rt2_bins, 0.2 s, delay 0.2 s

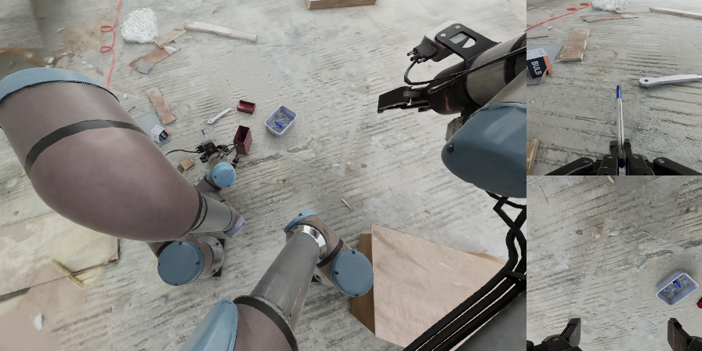R 378 -298 429, 49 -1 -87, -2 100 -2, 87. L 463 272 44, 66 42 -62, 54 -84 0, 8. Camera 79 -3 754, 34 4 -94, 5 -100 -2

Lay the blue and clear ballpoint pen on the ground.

0 128 128 128 128 128 128 1 128 127 125 128 128 128 255
